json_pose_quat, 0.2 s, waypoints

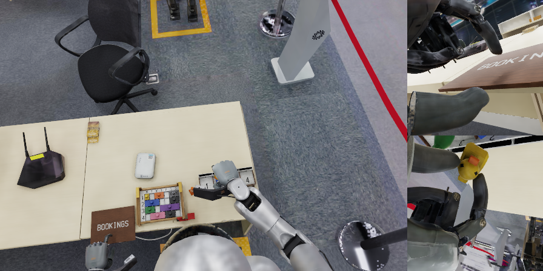R 438 -72 158, 8 -3 -100, 79 61 5, 18, tips -42 151 33, -11 168 84, -19 120 31, -40 123 35, -59 115 34. L 221 388 21, 51 3 -86, -86 -5 -51, 45, tips 44 -116 93, 41 -165 121, 16 -111 61, -1 -116 67, -23 -112 66. Camera 35 -6 1305, 46 -1 -89, -6 -100 -2
{"right": {"position": [0.438, -0.072, 0.158], "rotation": [0.045, 0.444, 0.895, 0.004], "gripper": 0.018, "thumb": [-0.042, 0.151, 0.033], "index": [-0.011, 0.168, 0.084], "middle": [-0.019, 0.120, 0.031], "ring": [-0.040, 0.123, 0.035], "little": [-0.059, 0.115, 0.034]}, "left": {"position": [0.221, 0.388, 0.021], "rotation": [0.191, -0.703, 0.661, -0.183], "gripper": 0.045, "thumb": [0.044, -0.116, 0.093], "index": [0.041, -0.165, 0.121], "middle": [0.016, -0.111, 0.061], "ring": [-0.001, -0.116, 0.067], "little": [-0.023, -0.112, 0.066]}}

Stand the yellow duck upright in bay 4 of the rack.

{"right": {"position": [0.436, -0.103, 0.165], "rotation": [0.042, 0.442, 0.896, 0.002], "gripper": 0.013}, "left": {"gripper": 0.050, "thumb": [0.044, -0.117, 0.093]}}
